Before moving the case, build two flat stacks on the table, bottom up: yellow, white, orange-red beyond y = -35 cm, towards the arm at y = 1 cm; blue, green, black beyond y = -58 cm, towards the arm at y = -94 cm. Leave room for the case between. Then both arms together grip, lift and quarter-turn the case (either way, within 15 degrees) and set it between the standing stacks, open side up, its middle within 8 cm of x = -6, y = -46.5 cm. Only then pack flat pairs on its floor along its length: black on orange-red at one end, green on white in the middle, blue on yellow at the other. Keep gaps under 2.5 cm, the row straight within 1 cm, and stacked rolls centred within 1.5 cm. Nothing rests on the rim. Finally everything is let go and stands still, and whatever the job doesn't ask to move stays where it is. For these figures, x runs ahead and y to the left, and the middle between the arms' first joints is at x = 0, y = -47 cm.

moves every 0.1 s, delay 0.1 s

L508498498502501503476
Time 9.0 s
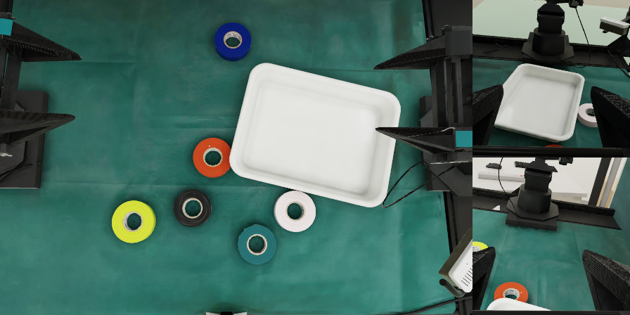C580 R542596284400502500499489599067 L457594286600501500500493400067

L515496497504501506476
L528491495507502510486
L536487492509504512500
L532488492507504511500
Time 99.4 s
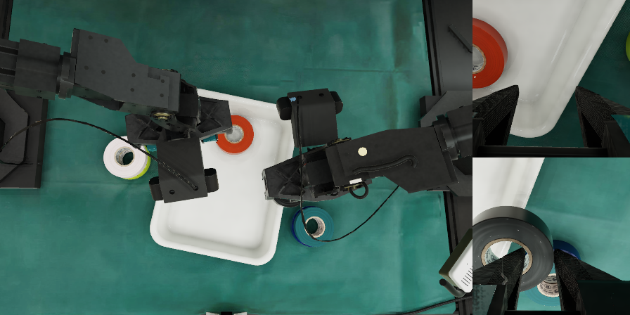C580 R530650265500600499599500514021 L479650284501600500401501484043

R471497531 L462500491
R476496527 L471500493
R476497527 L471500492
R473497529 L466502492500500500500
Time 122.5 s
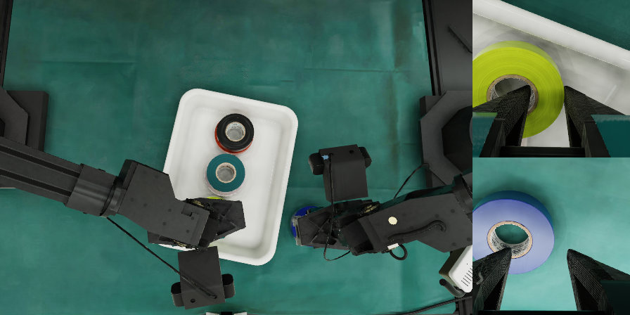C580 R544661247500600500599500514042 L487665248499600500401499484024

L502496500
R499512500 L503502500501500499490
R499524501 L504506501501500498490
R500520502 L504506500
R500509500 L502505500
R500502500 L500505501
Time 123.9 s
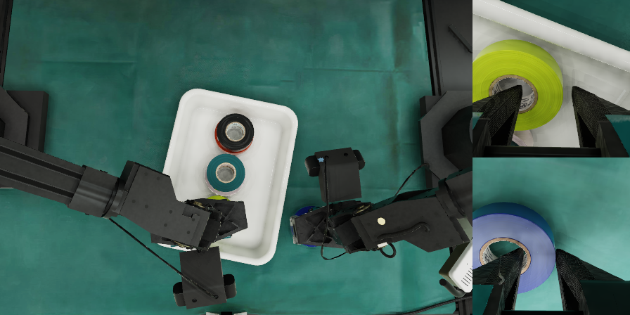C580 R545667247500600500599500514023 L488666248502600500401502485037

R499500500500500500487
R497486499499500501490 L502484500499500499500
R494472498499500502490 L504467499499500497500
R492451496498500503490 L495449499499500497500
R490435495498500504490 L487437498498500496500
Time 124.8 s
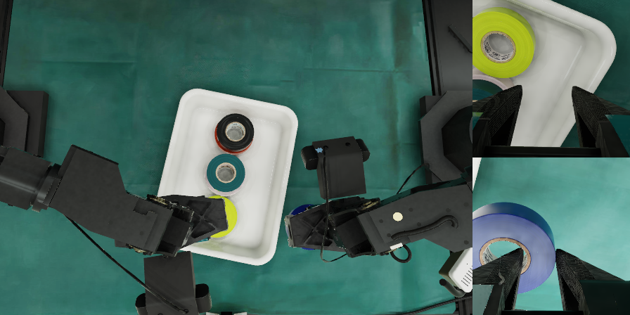C580 R536649248499600500599501514023 L477645248502600500401502485037

R455494503500500500490 L469476500
R455496503 L470477499
R454496503 L470478500500500501500
R454495502 L470478500
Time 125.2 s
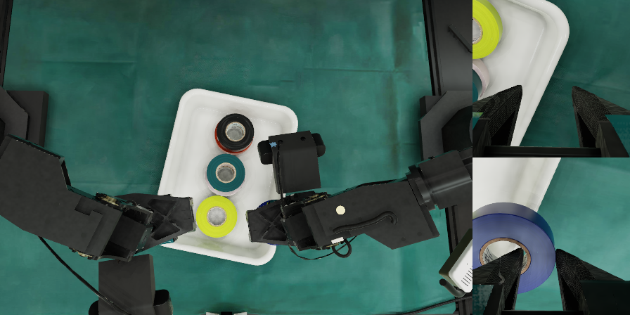C580 R522650249501600500599499514023 L467637248501600500401501485037

R461495501 L476481500
R462495501500500502490 L477481500
R463496501 L478483500
R469495501 L481485500
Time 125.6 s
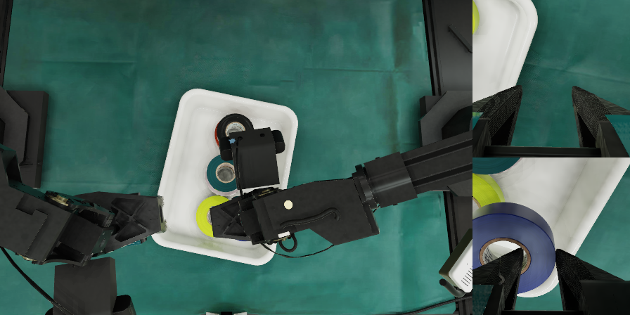C580 R510652251502600501599498514023 L459631249501600500401501484037

R475498501 L484488500
R478500500 L485489500
R480500499499500503490 L486490500
R485497499499500503490 L491494499
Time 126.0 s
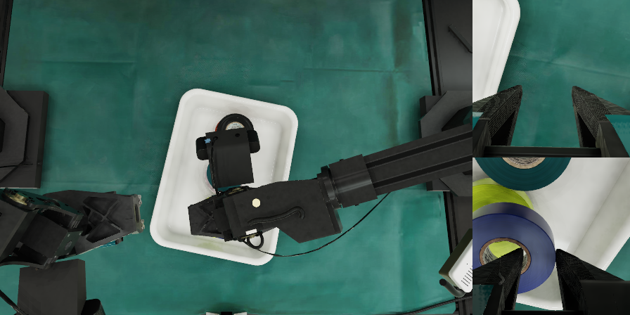C580 R503655251503600501599497514023 L453627249501600500401501485037

R490496498499500503490 L493495499
R493497497499500503490 L493496500
R493498497499500503490 L493495500
R494499498499500503490 L494496499
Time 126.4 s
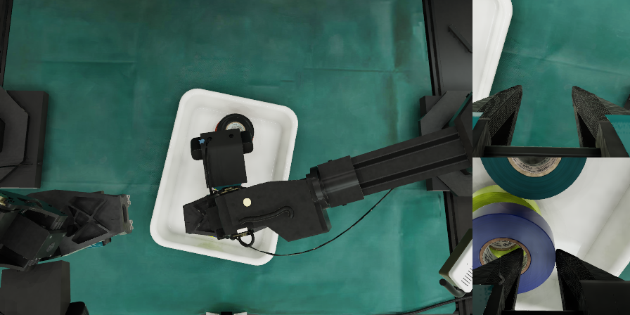C580 R502657252503600501599497514023 L451625249501600500401501485037

R495498498 L495497500
R496499498 L495498500
R497501499 L494497500
R498499499 L496498499
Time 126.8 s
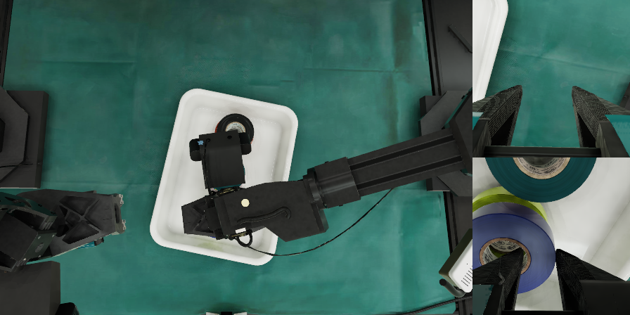C580 R501659251501600500599499514023 L449624249501600500401501485037

R498496498 L498499499
R498494498
R498494499
R498494499
R498494498
R498494498
R498494499
R498494499
R498494499
R498494499
R498494499
R498494499
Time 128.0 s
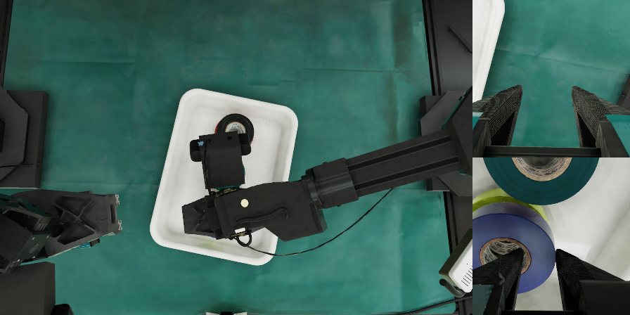C580 R501659251501600500599499514023 L449623248501600500401501485037

R499496499
R499498500
R499498499
hold
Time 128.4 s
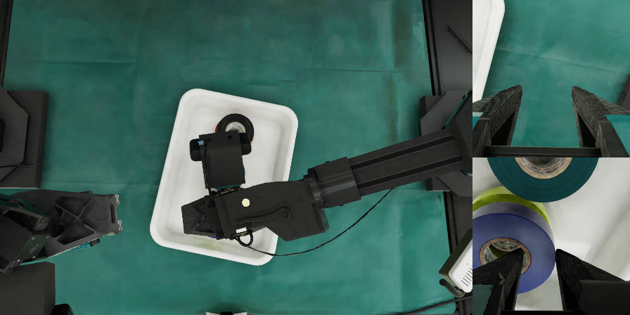C580 R501658251500600500599500514023 L449624248501600500401501485037

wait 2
R499508500
R499516500
R499515500
R502515501
R505515501
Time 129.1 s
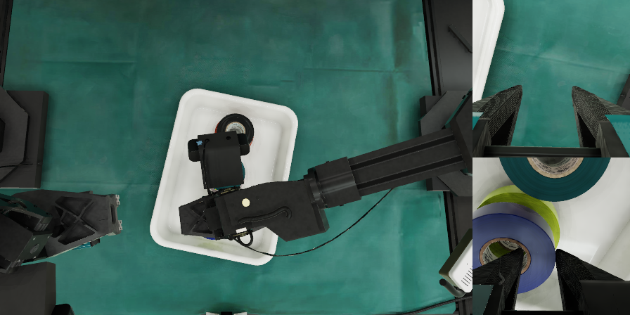C580 R499658251497600499599503514023 L449624248501600500401501485037

R505515502501499497490
R505515502501499497490
R506515502501499497490
R506512501501500497515
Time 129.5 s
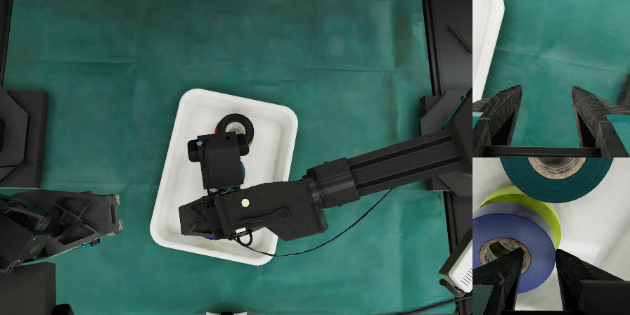C580 R500660251498600499599502514023 L449624248501600500401501485037

R504507501501500498515
R502504501501500499511
R501502500
hold
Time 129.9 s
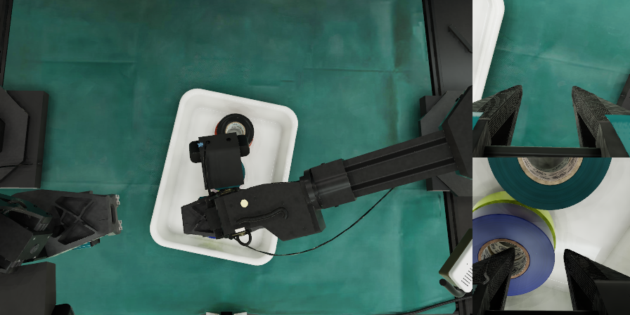C580 R500662251499600500599501514037 L449624248501600500401501485037

hold
hold
R496483498499500503500
R491465496498500506500
R497452496498500505500
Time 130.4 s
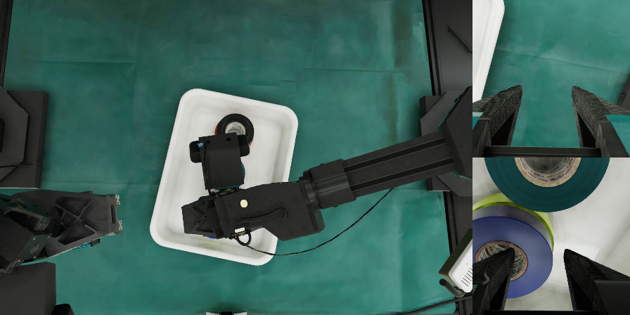C580 R501661251500600500599500514037 L449624248501600500401501485037

R504442496498500505500
R518451497499500503500
R528462498499500501500
R536472498500500499500
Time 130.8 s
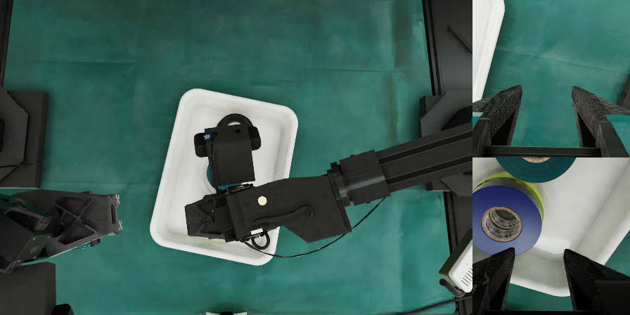C580 R506647251498600500599502514037 L449624248501600500401501485037

R525481499
R526482499
R531482501500500500500
R535480501500500499500
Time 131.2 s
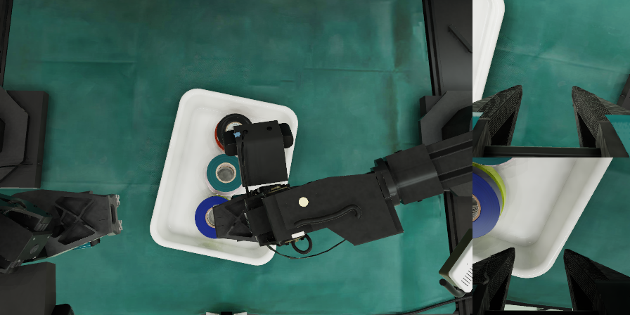C580 R516642251501600501599499514037 L449624248501600500401501485037

R526484500
R521485499
R519486500
R519486500
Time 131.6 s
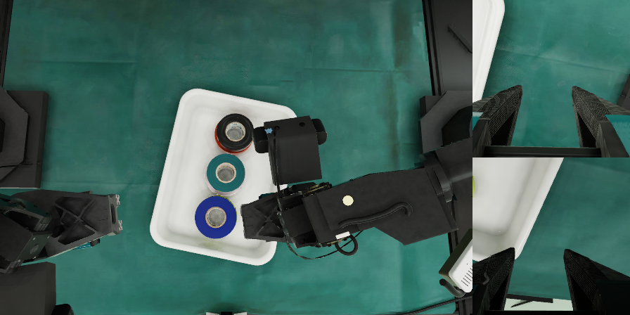C580 R525637251502600501599498515037 L449624248501600500401501485037

R516488499
R513490499
R510492499
R508493499
